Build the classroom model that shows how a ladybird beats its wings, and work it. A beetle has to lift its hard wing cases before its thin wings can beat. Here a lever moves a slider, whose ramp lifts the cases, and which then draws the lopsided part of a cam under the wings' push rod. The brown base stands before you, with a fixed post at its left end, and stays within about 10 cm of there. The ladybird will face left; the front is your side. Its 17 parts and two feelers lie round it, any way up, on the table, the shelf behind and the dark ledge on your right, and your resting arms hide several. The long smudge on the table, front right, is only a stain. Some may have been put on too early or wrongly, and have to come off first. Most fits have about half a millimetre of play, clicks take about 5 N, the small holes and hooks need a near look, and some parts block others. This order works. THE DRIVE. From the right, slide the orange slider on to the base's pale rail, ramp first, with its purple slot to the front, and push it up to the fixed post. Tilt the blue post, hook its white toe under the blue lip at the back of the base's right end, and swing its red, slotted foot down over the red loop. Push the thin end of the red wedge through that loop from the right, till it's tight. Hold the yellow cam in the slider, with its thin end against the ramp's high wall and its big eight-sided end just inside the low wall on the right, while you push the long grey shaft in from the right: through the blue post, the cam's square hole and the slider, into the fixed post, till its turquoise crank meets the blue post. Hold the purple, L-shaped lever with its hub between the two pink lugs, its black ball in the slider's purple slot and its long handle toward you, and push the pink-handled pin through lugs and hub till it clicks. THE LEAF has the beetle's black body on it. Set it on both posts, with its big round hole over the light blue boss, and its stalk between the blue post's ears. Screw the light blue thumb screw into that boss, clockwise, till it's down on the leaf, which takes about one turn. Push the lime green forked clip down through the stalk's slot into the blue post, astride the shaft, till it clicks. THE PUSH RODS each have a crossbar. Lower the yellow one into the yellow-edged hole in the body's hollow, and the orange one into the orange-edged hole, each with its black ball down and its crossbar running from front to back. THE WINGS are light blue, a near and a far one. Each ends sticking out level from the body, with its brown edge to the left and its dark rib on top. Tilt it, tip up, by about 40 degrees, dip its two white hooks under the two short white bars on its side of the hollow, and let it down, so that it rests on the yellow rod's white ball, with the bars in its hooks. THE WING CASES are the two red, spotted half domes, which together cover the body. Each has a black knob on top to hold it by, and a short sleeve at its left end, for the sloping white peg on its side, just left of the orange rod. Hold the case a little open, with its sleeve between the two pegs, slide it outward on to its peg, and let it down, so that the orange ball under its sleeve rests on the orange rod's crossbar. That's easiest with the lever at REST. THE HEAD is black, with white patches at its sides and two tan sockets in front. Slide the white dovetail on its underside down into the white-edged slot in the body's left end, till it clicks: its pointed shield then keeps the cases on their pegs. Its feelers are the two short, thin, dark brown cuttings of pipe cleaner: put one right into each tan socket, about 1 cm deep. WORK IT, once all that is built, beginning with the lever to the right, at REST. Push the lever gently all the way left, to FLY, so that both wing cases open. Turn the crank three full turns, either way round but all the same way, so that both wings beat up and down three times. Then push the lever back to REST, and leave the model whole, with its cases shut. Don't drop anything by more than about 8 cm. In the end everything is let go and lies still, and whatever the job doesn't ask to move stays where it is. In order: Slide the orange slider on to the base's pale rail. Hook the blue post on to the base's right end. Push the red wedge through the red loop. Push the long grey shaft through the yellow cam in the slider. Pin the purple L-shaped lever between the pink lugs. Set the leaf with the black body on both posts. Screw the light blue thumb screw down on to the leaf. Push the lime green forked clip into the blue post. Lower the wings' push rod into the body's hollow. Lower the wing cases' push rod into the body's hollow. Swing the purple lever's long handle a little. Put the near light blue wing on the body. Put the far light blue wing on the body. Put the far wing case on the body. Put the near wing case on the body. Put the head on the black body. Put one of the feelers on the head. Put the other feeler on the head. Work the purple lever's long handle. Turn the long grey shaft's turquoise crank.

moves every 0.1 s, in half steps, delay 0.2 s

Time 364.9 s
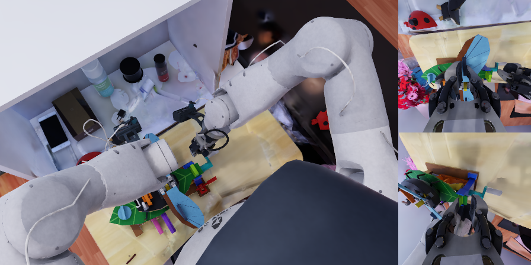C573 R494753312466591476574542553023e557629332 L460738307484596525585500553008e441613254

L497514505490500493493
L498512503490500493493
L498514503488500492493
L498518503487498491493
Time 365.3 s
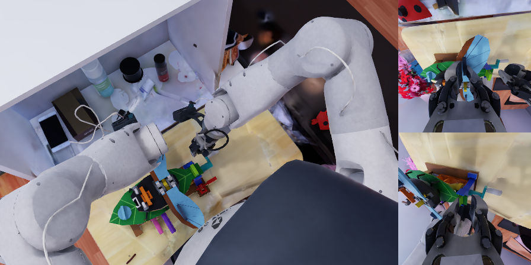C573 R494753312466591476574542553023e557629332 L460741308492599513585500553008e442616256

L498518503485500490493
L498514503488500492493
L499508502
L499504502
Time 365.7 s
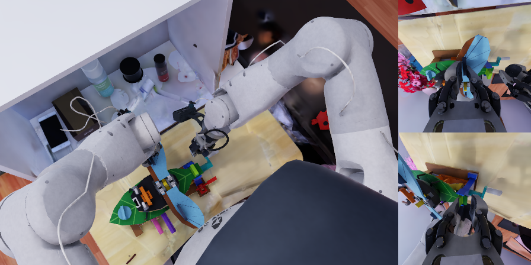C573 R494753312466591476574542553023e557629332 L460744308498600503585500553008e443620257

hold
hold
L500502500502500501517
L500502500500500500517
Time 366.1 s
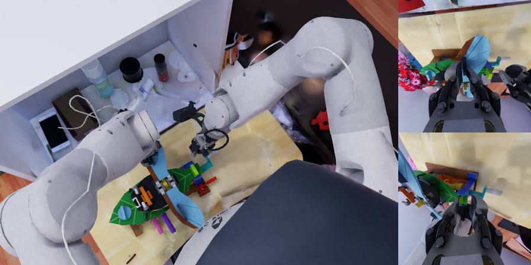C573 R494753312466591476574542553023e557629332 L459744308499600501585500553007e443621258

L501502498500500500514
hold
hold
hold
